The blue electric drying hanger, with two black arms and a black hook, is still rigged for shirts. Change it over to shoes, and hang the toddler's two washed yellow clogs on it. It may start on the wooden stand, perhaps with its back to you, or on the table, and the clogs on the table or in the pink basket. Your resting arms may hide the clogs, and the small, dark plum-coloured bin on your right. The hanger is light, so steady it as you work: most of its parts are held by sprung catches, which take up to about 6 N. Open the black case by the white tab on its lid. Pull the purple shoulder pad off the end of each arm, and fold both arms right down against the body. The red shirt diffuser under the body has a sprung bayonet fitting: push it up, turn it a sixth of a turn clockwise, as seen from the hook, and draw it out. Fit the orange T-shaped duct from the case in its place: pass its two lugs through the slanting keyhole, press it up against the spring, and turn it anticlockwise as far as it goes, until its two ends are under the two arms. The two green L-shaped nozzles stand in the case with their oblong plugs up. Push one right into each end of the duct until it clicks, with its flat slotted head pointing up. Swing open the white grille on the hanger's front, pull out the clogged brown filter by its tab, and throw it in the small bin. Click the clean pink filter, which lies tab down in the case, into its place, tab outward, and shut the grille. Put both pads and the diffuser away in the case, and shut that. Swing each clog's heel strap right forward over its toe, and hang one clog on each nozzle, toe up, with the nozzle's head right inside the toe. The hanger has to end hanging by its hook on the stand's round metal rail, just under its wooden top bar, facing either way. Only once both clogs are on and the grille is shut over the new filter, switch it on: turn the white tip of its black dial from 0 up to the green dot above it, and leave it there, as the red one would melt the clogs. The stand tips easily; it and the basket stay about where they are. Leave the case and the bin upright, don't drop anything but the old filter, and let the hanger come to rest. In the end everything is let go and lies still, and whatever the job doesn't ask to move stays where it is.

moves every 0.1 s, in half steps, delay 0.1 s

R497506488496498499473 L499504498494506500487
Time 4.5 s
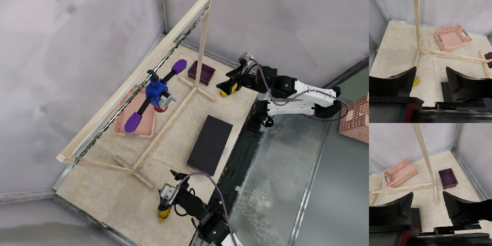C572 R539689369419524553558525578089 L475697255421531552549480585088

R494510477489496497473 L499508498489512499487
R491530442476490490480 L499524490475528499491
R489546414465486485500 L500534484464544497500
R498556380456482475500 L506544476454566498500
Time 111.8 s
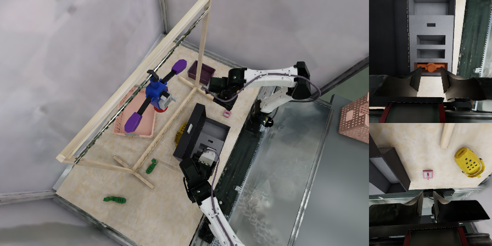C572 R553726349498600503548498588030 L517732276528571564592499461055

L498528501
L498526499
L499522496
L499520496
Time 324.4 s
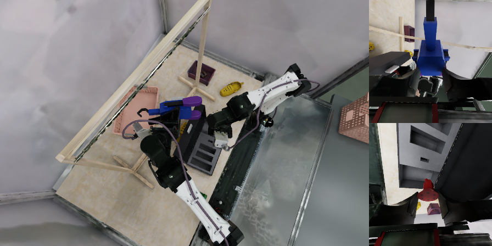C572 R533719320478596484403480511057 L488662316506526596498404526062

R503496495
hold
hold
hold
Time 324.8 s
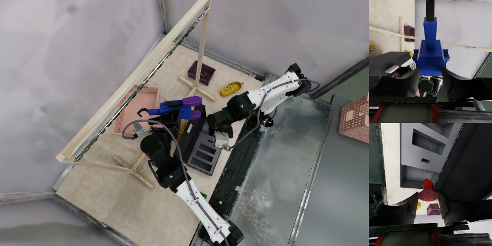C572 R534719319479596483403481511057 L488662316506526596498404526062

hold
R503512497
R503526497499500496490
R505550496
R506572498501502496490
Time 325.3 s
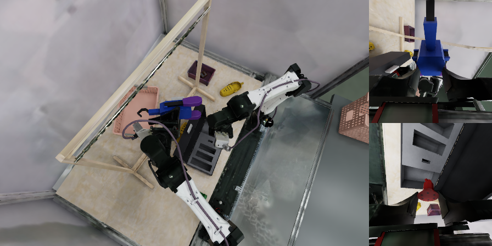C572 R534720319480596482402481511057 L488662316506526596498404526062

R506568498
R498560499
R491552496
R493544498
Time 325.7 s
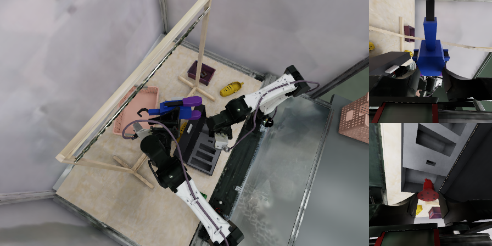C572 R535727320482597483402484511057 L488662316506526596498404526062

R498546499
R495542497
R498540499
R499538498
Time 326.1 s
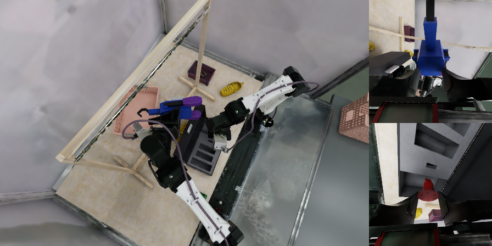C572 R535732319481597483402483511057 L488662316506526596498404526062

R500536500
R500534500
R502532499
R502530501
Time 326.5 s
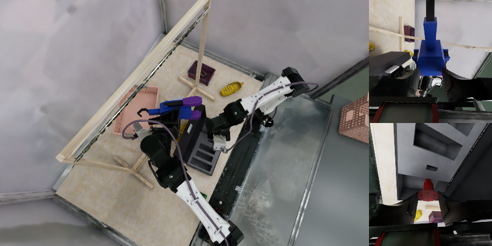C572 R535734319481597483402482511057 L488662316506526596498404526062

R502524501
R504522501
R504520501
R505520503
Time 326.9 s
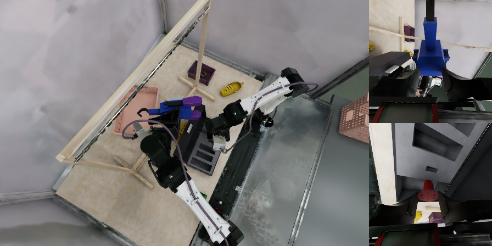C572 R534735319480596482402482511057 L488662316506526596498404526062

R507520502501504498514
R507520502501504496512
R507520502501504496512
R507520502
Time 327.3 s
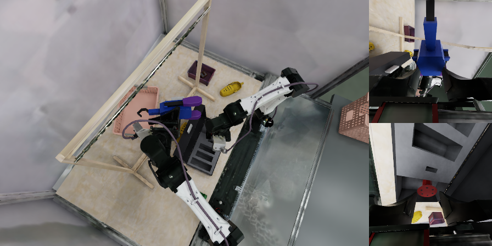C572 R534735319480596483402482511068 L488662316506526596498404526062

R507518502
R507518502
R507516502
R503512503502502499500
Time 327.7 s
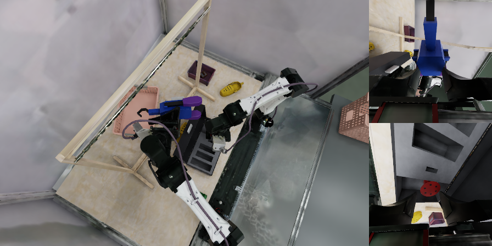C572 R534736319481597483402482511068 L488662316506526596498404526062

R502508506
R502508506
R502508506
R503508503
R503508503
R503508503
R503508503
R503508503
R503508503
R501508504
R501508504
R501508504
R503508503
R503508503
R503506503
R501506504
R501504504
R499490504502504501500
R499474504
R499442504501504504500
R499410504501506504500
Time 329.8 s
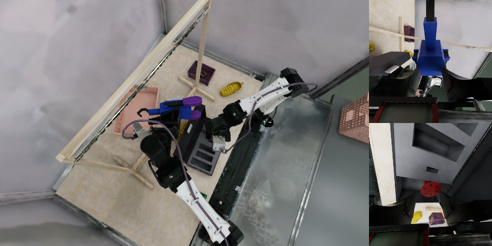C572 R534736319481597483402483511068 L488662316506526596498404526062

R504382501491516513500
R516368500482528517500
R528372505466548526500
R529380507453562532500
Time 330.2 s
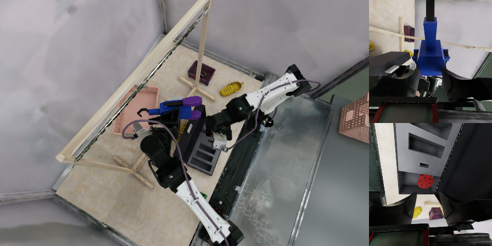C572 R534719318471593479405476521068 L488662316506526596498404526062

R514388505441572533500
R499396502432576531500
R475400501425576531500
R458400497422574534500
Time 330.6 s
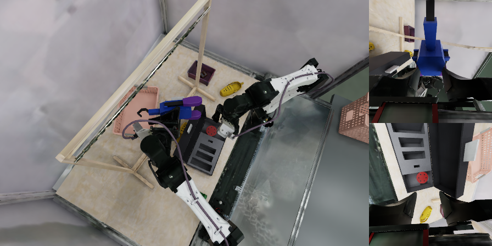C572 R535703320447579469424471558068 L488662316506526596498404526062

R438378500420574542494
R422356505419572551494
R418336510418570557495
R415320515418570564500
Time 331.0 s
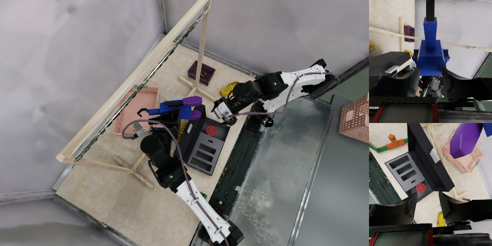C572 R528689320424557468453486587063 L488662316506526596498404526062

R428308516419564570500
R440294516421562573500
R461302517428554569500
R476314519435546565500
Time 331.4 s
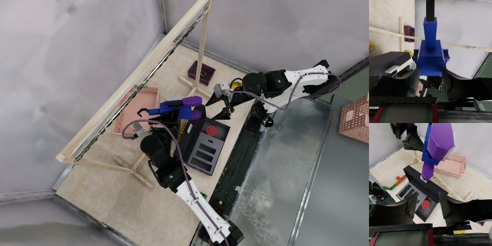C572 R518671322406528479481509598063 L488662316506526596498404526062

R490346517448534553500
R497372519460528544500
R501400518472520533500
R504420515480514526500
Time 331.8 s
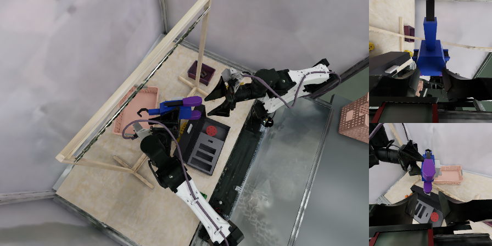C572 R516660322402511487490522597063 L488662316506526596498404526062

R506432513485510523500
R508438512489508520500
R505448511492506517500
R505458509494506514500
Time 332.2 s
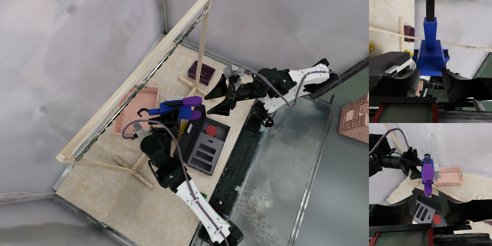C572 R516657323401509489492526596063 L488662316506526596498404526062

R505458509496506516500
R505458509496506516500
R505458509494504516500
R504458507494504514500
R504458507494504514500
R506458507495504514500
R504458507495504514500
R504458507495504514500
R504458507495504514500
R504458507495504514500
R504458507495504514500
R504458507495504514500
R506462507495504514500
R505472505496504509500
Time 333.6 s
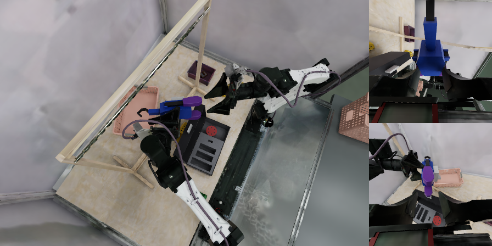C572 R516655323401506490492526596063 L488662316506526596498404526062

R505486503497502505500
hold
hold
hold
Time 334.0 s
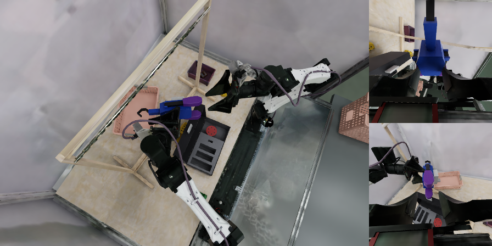C572 R517652324400502492492528596063 L488662316506526596498404526062

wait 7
R493504498
R487502497502498501500
R475498499
R464494497501498504500
R451496495
R449496495
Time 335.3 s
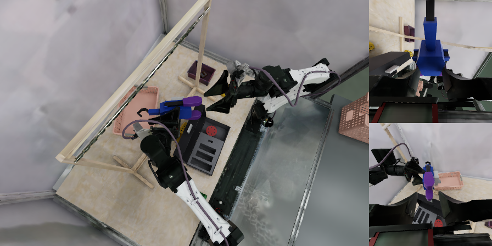C572 R514652323400501492493528596063 L488662316506526596498404526062

R453492496501496504500
R461490494502494506500
R468490496502494506500
R472490495502494506500
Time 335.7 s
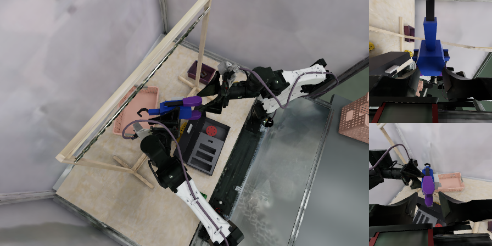C572 R508652323400501492493528596063 L488662316506526596498404526062

R476490496501496504500
R479492498
R479494498
R483496498
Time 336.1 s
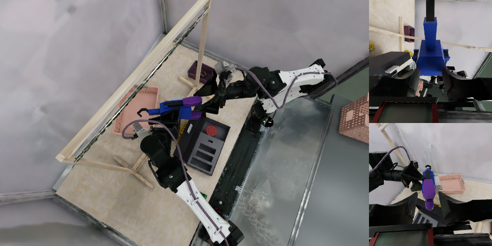C572 R505651323400500492492528596063 L488662316506526596498404526062

R487498499
R492498500
R492498500
R494502500
R494506500
R494508500
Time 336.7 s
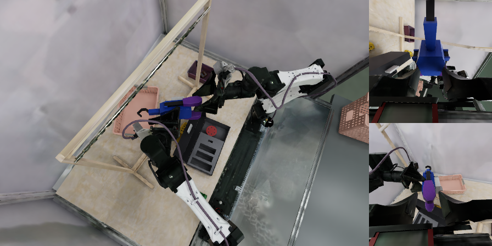C572 R504651323400499492492528596063 L488662316506526596498404526062

R494510500
R494512502
R494514502
R494514502
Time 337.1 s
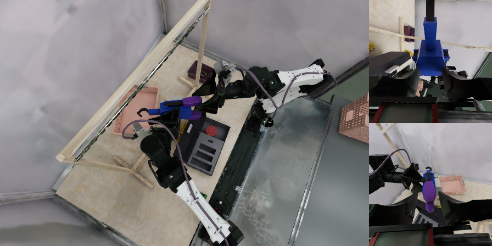C572 R504650323400498492491529595063 L488662316506526596498404526062

R496514499
R496516499
R496514499
R496514499
R496514499
R496516499
R496516499
R496514499
R496516501
R494522500504498493500
R492528500504498493500
R492532500506498490500
R492532500506498490500
R492530500506498490500
R492530500506498490500
R492530500506498490500
R492530500506498490460
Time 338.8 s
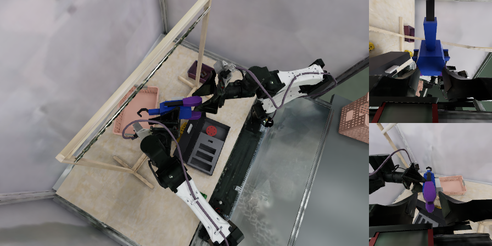C572 R504650323400498491491529595063 L488662316506526596498404526062

R492530500506498490460
R494528500504498493460
R496524495502496493467
R497524497502498493467
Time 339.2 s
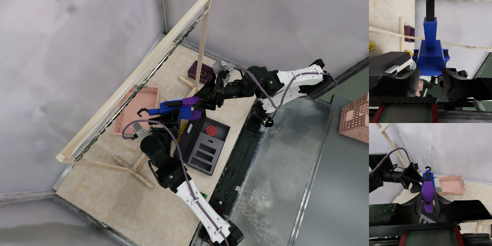C572 R504651323400499491491528596034 L488662316505526596498404527062

R497524497502498493467
R499516496501498496490
R499508498499500498490
R499508498
R499508498
R499508498
R499508498
R499508498
R499508498
R499508498
R499508498
R499508498
R499508498
R500508500
R500508500
R498508501
R502508499501500498490 L485502500498494501490
R504510501 L471504502498486501490
R506510500501498496490 L457506503496478501490
R508510500 L445506503496472501490
R515512500502498493490 L435508503497466503490
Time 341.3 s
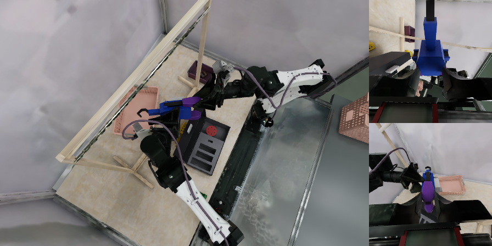C572 R503651323400499491491528596034 L488662316505527596498404527062

R518512497502496493490 L426510503494462502490
R522512498502496493490 L418510502494460502490
R529512498502496493490 L411510501494456502490
R534514497502496493490 L407510500494454502490
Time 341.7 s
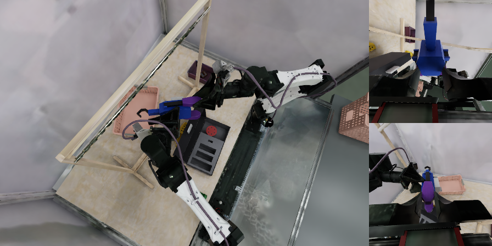C572 R503651324400499492492528596034 L488663316504527596498404527062

R543512499502496493490 L402508500495452504490
R549512499502496493490 L400508498497452503490
R555512497502494493490 L398508497497450503490
R560512498502496493490 L404506497497454503490
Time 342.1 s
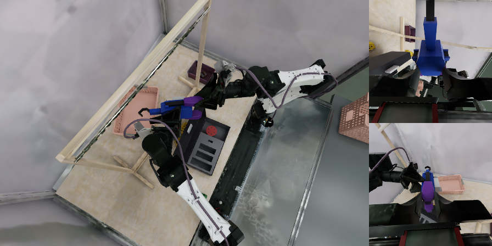C572 R506652324400499492492528596034 L489663317505528596498404528062

R560510498502496493490 L412506497496460501490
R550504493501494496490 L444502499498476501490
R536494496 L484500502500496500490
R530486502 L507500504502506499490
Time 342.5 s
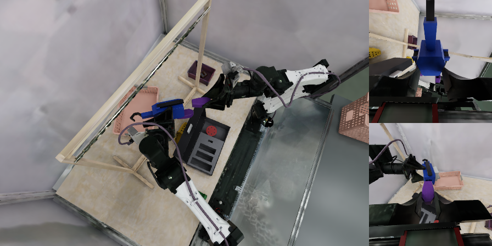C572 R513654324400503491492527596034 L481663316492529595496404528062

R528476505498500507490 L519500503501512498490
R524462506498500509490 L525500501501516498490
R519452509496502509490 L531500500501518498490
R509444510498502509490 L531500500502518499490
